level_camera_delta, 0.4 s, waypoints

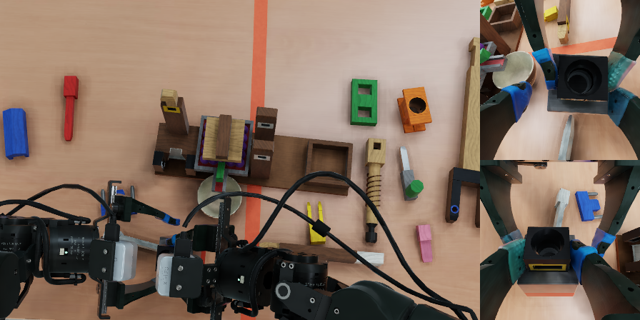R -82 835 125, -75 62 24, 8 -27 96, 32. L -90 853 138, 90 43 5, -8 28 -96, 63. Camera 914, 0 96 29, 100 0 0

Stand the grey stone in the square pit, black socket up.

R498496501501499503468 L498502499499500502501
